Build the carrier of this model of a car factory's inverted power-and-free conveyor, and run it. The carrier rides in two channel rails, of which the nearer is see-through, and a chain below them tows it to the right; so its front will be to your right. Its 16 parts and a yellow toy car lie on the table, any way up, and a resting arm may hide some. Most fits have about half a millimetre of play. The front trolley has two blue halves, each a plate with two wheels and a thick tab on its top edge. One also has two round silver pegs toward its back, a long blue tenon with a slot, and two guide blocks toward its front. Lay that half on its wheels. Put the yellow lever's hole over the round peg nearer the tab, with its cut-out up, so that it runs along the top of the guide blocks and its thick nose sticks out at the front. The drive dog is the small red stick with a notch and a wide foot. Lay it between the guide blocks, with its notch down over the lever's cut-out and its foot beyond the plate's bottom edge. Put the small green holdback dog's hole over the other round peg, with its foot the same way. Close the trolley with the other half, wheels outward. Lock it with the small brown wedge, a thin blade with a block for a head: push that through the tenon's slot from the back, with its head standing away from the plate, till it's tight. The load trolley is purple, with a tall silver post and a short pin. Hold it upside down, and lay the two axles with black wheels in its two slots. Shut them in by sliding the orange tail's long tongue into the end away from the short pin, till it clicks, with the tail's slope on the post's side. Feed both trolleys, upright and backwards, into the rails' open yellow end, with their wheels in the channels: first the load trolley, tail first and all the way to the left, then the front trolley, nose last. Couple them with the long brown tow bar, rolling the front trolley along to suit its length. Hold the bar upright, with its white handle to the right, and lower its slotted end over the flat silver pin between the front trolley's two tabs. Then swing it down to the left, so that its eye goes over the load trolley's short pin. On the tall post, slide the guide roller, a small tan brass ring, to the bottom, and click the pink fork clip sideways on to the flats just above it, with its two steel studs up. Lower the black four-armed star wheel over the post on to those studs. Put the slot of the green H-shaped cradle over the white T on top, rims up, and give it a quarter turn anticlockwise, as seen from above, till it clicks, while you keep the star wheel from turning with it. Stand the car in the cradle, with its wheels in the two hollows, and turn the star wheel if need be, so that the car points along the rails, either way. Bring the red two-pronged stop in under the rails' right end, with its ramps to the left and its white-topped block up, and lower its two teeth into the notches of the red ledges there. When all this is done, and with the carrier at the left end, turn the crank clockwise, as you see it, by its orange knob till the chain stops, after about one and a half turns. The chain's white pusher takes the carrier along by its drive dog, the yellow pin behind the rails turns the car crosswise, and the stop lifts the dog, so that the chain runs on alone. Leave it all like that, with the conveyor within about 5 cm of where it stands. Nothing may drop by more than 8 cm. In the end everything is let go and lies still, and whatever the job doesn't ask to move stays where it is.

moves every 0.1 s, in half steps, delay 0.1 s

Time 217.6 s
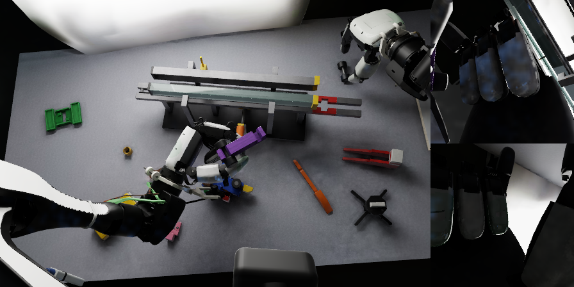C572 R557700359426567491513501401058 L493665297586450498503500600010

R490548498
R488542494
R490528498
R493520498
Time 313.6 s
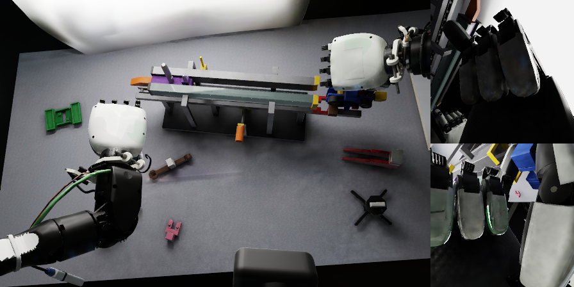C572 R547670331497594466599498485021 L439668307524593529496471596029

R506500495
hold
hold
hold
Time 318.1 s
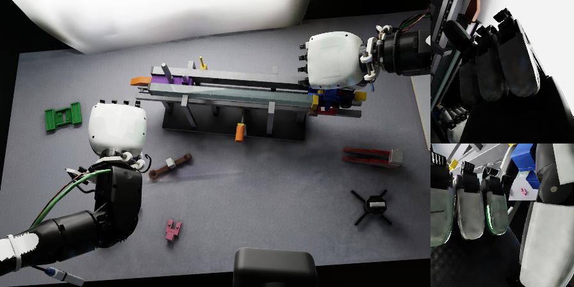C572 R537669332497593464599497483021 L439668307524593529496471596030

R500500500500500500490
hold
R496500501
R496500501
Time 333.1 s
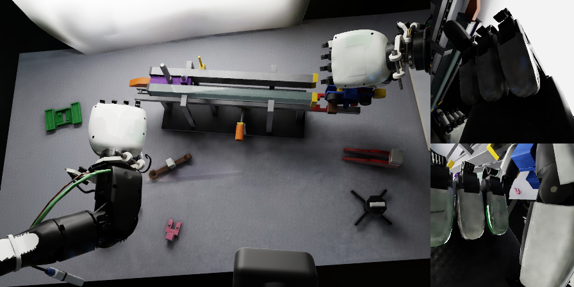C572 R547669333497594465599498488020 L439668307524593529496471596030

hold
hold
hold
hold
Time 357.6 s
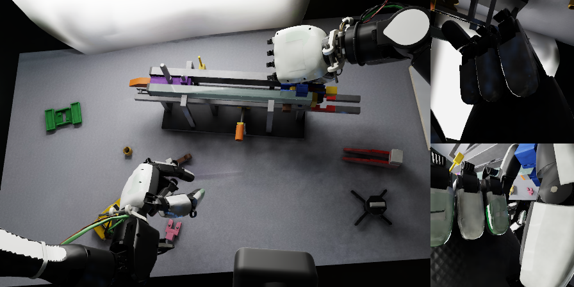C572 R523668336499593464599496487020 L468676285586524545449532580026

R485498504
R485498504
R483498504
R487498503
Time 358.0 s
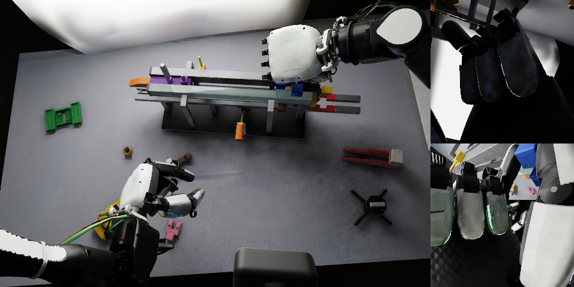C572 R521668336499593463599496487020 L468676285586524545449532580026

R487498503
R487498503
R485498504
R488498504
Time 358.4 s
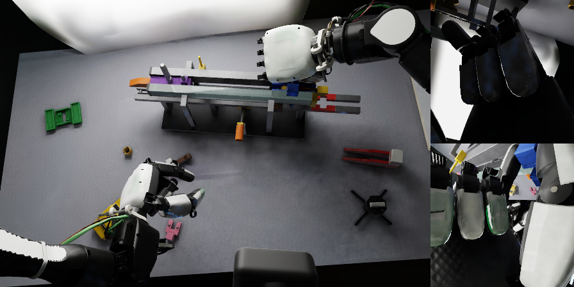C572 R519668336499593463599496487020 L468676285586524545449532580026

R493498504
R497498503
hold
hold
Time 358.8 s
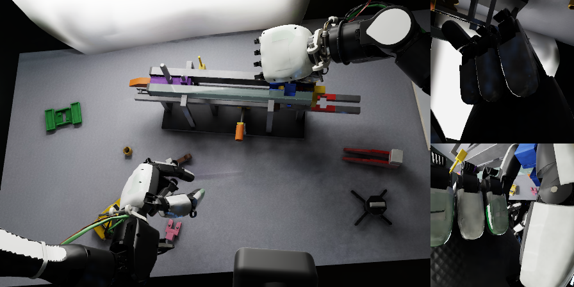C572 R518668336499593463599496487020 L468676285586524545449532580026

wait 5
R471498506
R441498510
R444498507
R437498505
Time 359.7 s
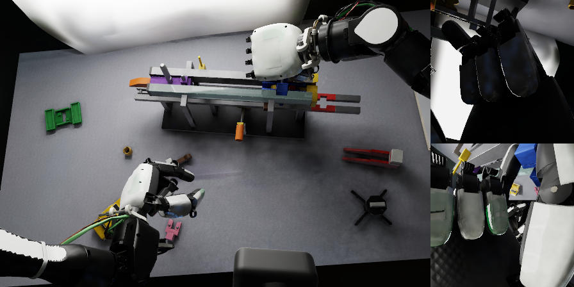C572 R511668337499593463599496487020 L468676285586524545449532580026

R429500504
R445500506
R441498504498498501490
R443500503
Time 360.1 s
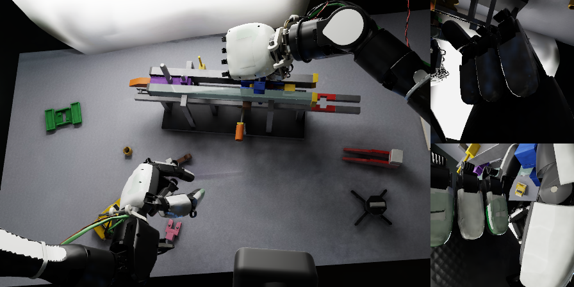C572 R501668339498593463599496487020 L468676285586524545449532580026

R445500506
R460500504
R467500504
R470500501
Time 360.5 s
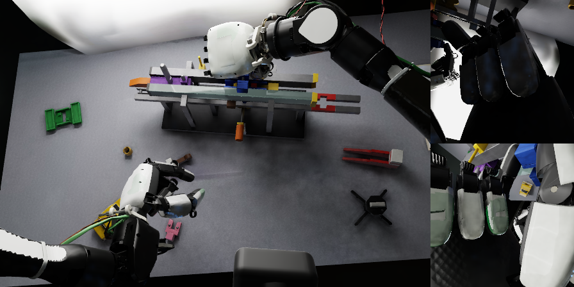C572 R494668340498593462599496487020 L468676285586524545449532580026

R473500501
R476500502
R480500501
R482500500
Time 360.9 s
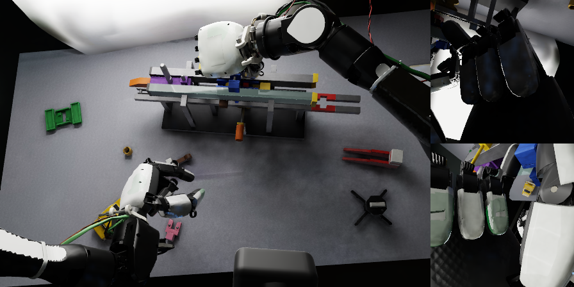C572 R490668340498593462599496487020 L468676285586524545449532580026

R483500501
R483500501
R484500500
R490500500
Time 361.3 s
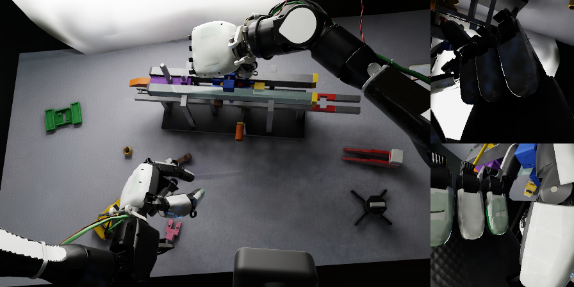C572 R487668340498593462599496487020 L468676285586524545449532580026

R494500499
hold
hold
hold
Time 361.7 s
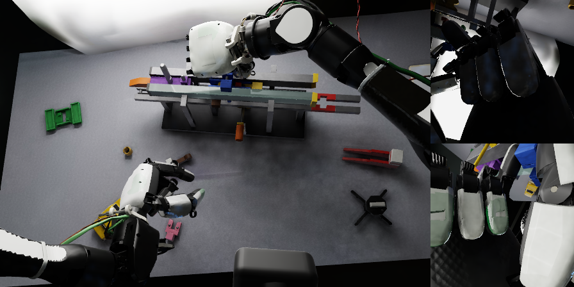C572 R487668340498593462599496487020 L468676285586524545449532580026

R499500498499498498517
R500500500499498498517
R499500498500498500513
R502504499500500500508
R503508497499500498506
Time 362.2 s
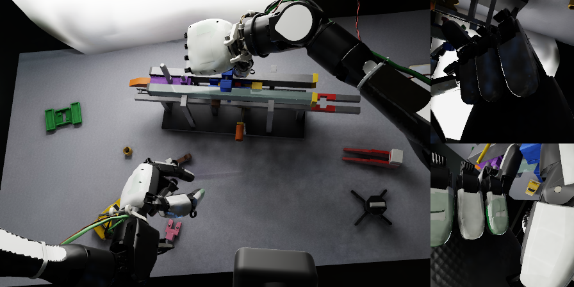C572 R486667341497593462599497487026 L468676285586524545449532580026

R504506499499500498505
R502504499499500498505
R502502499499500498505
R502490499500498500505
R502476499
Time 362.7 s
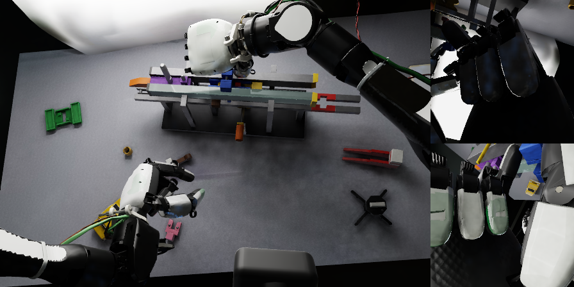C572 R486667340498592462599497487028 L468676285586524545449532580026

R500448503
R497422505
R495440507
R497470505
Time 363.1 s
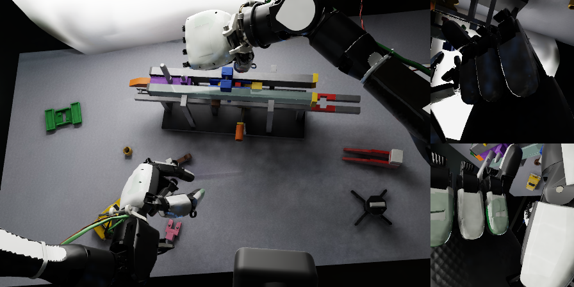C572 R486657341498592462599497488028 L468676285586524545449532580026

R500494503
hold
hold
hold
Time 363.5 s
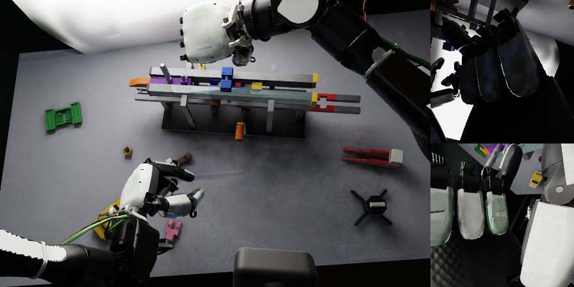C572 R486656341498593462599497488028 L468676285586524545449532580026

hold
L478498511498498507500
L455496521497496515500
L436492532498492520500
L428490538501490523500
L425490538499490524500
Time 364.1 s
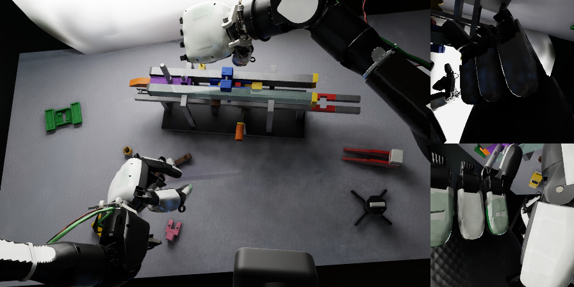C572 R486656341498593462599497488028 L459676288581536547443528577026

L450490528499492514500
L449488526499492514507
L439492526498492520507
L428490535498490523507
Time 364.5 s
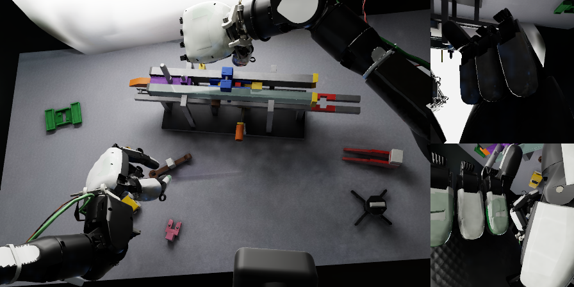C572 R486656341498593462599497488028 L448676292574547549437522574028

L449490529500492516506
L450490528500492513505
L442494527497494518500
L428492532496490521500
